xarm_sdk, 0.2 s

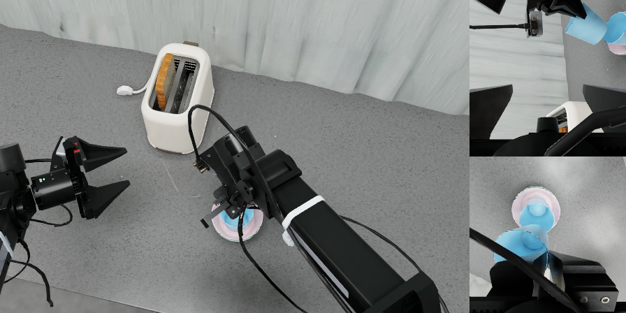R 333 10 201, 17 24 -96, -71 71 5, 3. L 340 204 287, 50 -84 -23, -34 6 -94, 83. Camera 64 -4 991, 41 2 -91, 9 -100 2
right.set_servo_cartesian([332.9, 9.6, 201.1, 176.8, 16.9, -136.0])
right.set_gripper_position(27)
left.set_servo_cartesian([339.9, 204.2, 287.0, -104.0, -14.4, -145.6])
left.set_gripper_position(841)

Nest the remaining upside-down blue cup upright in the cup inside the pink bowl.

right.set_servo_cartesian([325.1, 14.3, 195.4, 182.4, 7.0, -135.9])
right.set_gripper_position(0)
left.set_servo_cartesian([339.7, 203.9, 287.3, -104.0, -14.4, -145.7])
left.set_gripper_position(850)
